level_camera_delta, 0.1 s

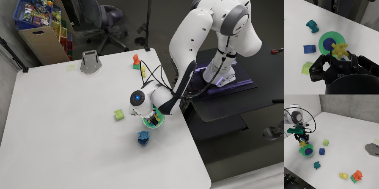R 66 894 392, 25 96 15, 57 -2 -82, 64. Camera 1040, 0 84 54, 100 0 0

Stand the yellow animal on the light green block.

R504500501500489504461
